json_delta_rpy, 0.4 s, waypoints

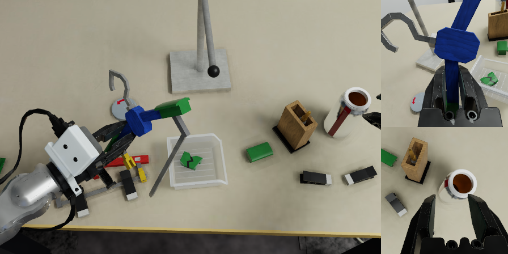R 376 -293 148, 55 44 -71, 74 -65 17, 37. L 340 93 142, 67 -74 -11, -74 -64 -22, 14. Camera 68 -2 670, 46 0 -89, 0 -100 0

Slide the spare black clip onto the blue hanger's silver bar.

{"right": {"position": {"x": -31.0, "y": 6.7, "z": -18.2}, "rotation": {"roll": -18.9, "pitch": 11.7, "yaw": 17.1}, "grip": 0.46}, "left": {"position": {"x": 0.2, "y": 0.0, "z": 0.2}, "rotation": {"roll": -0.1, "pitch": -0.1, "yaw": 0.1}, "grip": 0.00}}
